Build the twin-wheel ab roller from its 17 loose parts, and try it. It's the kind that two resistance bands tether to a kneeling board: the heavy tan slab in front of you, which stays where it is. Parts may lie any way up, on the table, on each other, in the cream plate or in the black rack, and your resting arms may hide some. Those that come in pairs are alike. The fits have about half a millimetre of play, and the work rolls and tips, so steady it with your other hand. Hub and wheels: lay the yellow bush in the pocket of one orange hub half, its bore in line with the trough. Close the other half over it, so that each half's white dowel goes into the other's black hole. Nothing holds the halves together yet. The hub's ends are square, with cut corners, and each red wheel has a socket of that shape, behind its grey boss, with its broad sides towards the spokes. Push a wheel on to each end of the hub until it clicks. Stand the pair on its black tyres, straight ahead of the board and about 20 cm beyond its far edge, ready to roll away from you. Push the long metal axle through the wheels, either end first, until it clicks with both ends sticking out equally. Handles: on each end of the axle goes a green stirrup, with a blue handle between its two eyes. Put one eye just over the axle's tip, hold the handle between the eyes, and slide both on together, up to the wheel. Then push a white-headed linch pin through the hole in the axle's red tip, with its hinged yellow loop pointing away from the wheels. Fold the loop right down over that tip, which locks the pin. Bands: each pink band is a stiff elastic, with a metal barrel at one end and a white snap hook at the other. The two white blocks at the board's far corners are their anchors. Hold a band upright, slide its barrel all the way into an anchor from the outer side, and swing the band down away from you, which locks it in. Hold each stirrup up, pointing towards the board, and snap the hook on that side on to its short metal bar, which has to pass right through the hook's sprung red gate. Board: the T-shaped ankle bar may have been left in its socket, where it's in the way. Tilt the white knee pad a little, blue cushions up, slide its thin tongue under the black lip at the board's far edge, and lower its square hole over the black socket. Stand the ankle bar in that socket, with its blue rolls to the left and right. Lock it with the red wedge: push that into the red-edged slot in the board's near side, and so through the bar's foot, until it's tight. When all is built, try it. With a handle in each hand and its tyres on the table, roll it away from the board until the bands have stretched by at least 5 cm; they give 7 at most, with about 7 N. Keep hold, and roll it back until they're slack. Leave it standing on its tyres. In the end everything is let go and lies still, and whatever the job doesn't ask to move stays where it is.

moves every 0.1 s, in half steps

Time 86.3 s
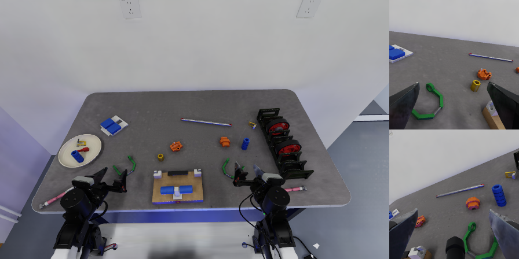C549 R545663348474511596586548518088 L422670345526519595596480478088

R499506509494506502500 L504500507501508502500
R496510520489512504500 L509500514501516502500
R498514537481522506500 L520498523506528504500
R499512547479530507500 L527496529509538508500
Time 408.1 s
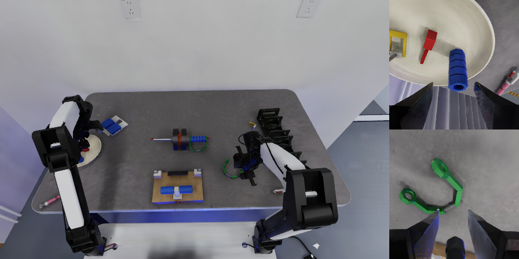C549 R543693353480597514522518404033 L358686376458587473557501418053

R513502495492518496500 L505502496
R513502495492520496500 L505502496
R512500498494514496500 L505502496
R509498501499508496500 L505502496
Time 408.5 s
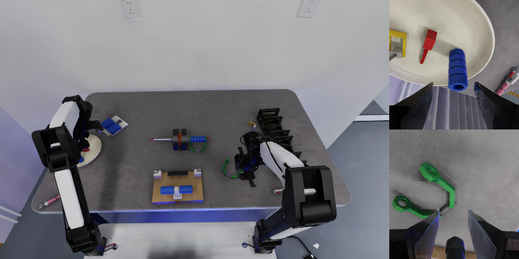C549 R544694351481598510514512402033 L358686376458587472557501418053

R508498504503504497500 L503500497
R508498504503504497500 L503500497
R508498506503504497500 L503500497
R506496506505504496500 L503502497
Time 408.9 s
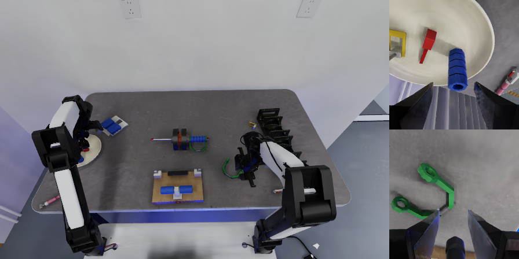C549 R544694351481598509514512402033 L358686376458587472557501418053

R506496506505502496500 L503502497
R506496506 L504500499
R506496506 L506500498
R506496506 L505502496
R506496506 L504502499
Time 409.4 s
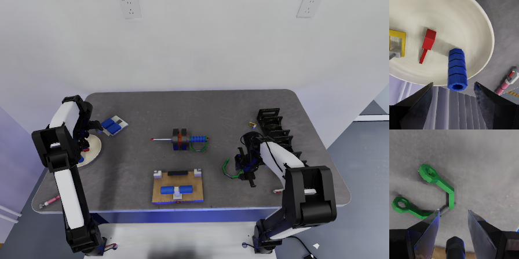C549 R544694351482598510514512402033 L358686376458586472557501418053

R506498504 L504500499
L504500499
L504500499
L504500499
R499510504 L502506495499508498500
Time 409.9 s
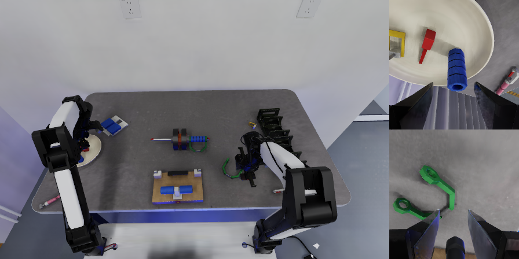C549 R544694351483598510514513402033 L358686375458586472557501418053

R498520505500502500500 L499512492499518498500
R494528506 L494516494500526500500
R494530506 L490516497503526501500
R494524506 L489514499503520501500
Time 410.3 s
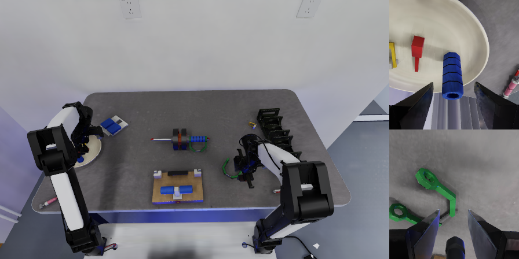C549 R544699352483598510513513402033 L358690373456587477544499410053

R496518506 L489512499503512501500
R497514503 L489510499503506501500
R498512501 L491510499
R498512501 L491510499
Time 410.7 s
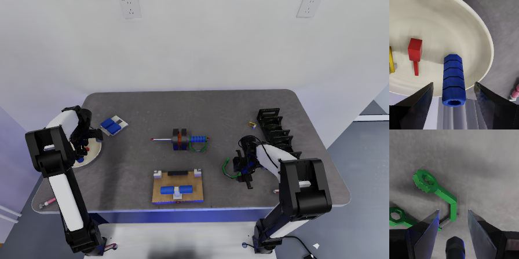C549 R543701352483598511513513402033 L356693373455587479541499409053

R498510501 L493506498
R496510501 L495506498
R497510503 L495506498
R498506501 L496502499
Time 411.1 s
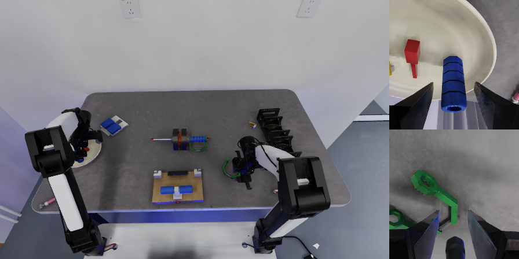C549 R543703353483598511513513402033 L355694372455587479541499409053

hold
R499502498500502500466 L498498501500502500460
R500502500500502500466 L500498500500502500460
R500500500500502500481 L500498500501500502461
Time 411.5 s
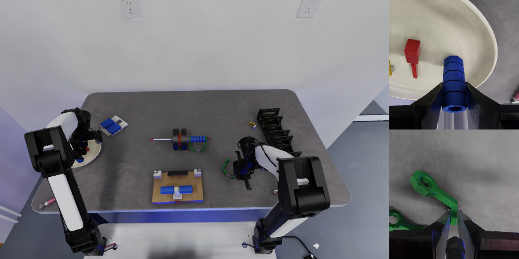C549 R543703353483598511512513402007 L355694372455587480540499408028

R500500500500500500493 L500498500501500502473
R498500501500500500493 L500498500501500502473
R498500501500500500493 L500498500500500500473
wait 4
R500486500
R498472501
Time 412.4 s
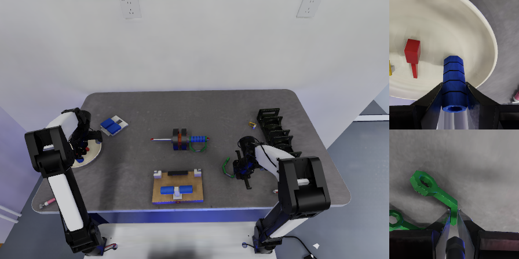C549 R543702353483598512512514402007 L355694372455587480540499408028

R486450503502498499493
R475438502502496499493
R477450501
R472456503501496497493
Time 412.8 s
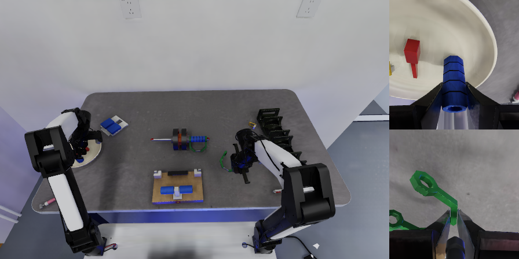C549 R539692355482597514514517402007 L355694372455587480540499408028

R461452505503494497493
R455444509506492498493
R453446510508494497493
R451452511507494496493
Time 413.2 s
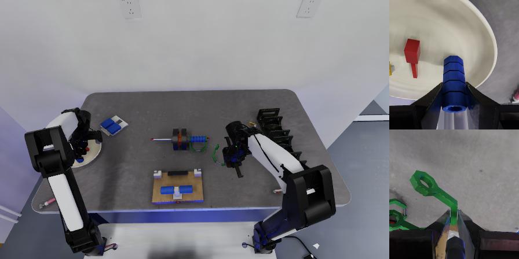C549 R529681358483597518520521404007 L355694372455587480540499408028

R448452514508492497493
R471472508
R468476507503496497493
R453470512507494496493
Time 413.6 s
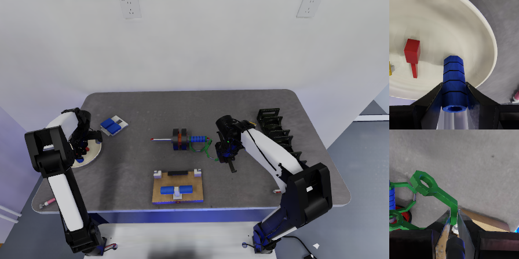C549 R523676359484597520524524406007 L355694372455587480540499408028

R438460517509492497493
R466476512506496498493
R468482511505496496493
R453478516507492496493
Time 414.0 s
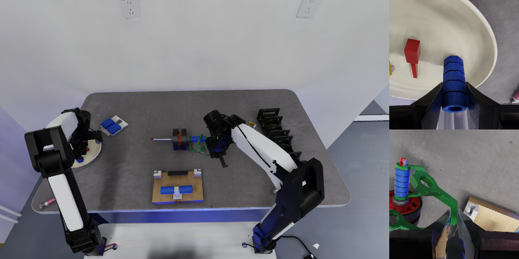C549 R512669363484595526530529409007 L355694372455587480540499408028

R435470520509490497493
R434476518509490497493 L500490500
R435482520511490494493 L500482500
R435486520511490494493 L502478499
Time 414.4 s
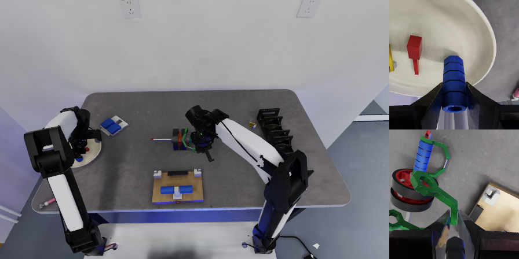C549 R498664367484594531537535414007 L355692372455587480540499408028

R434492523511490494493 L510476503502502493490
R434498523511490494493 L519474506502502489490
R432502523513490494493 L523472507504504486490
R432508523513490495493 L530478509504504482490
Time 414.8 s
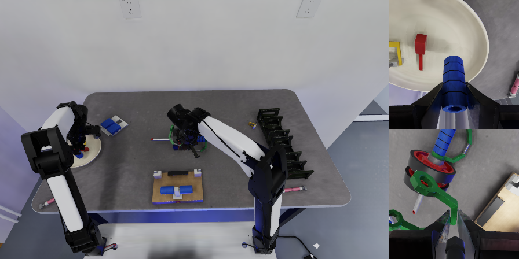C549 R484663371484592537545540420007 L357687374460590482539499408028

R431512526513490495493 L538484512504506475490
R431516526513488495493 L543488515504506473490
R431522526513488495493 L546490516504508473490
R433528525513488495493 L546494516504508473490
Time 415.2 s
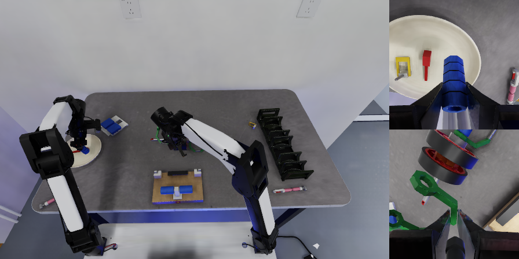C549 R470667375483589543551545426007 L364683377474596488536497407028

R433530527513488495493 L545496514503508472490
R435534527511488496493 L545498514503508472490
R437538526511488496493 L547498513503508472490
R438542523513490495493 L548500515503506472490
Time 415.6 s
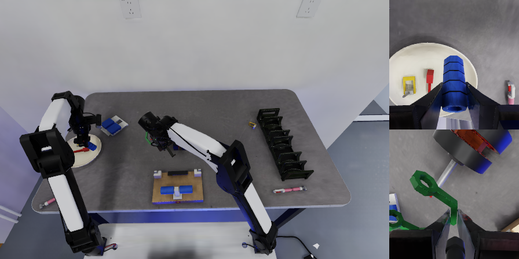C549 R459673379482587547556548432007 L371681380489599491532495405028

R440544523513490495493 L548500515503506472490
R440546523511490496493 L546500516505508471490
R443548524511488496493 L546500516505508471490
R446554523511490496493 L548502515505508471490
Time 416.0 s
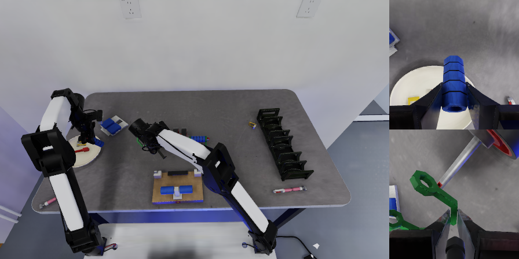C549 R448681383480584551560552439007 L379680383505600496527494404028

R446556521511490496493 L548502515503508472490
R448556520511490496493 L548502515503508472490
R455562517511490496493 L555502519505508466490
R462566519509492495493 L560502522506508462490
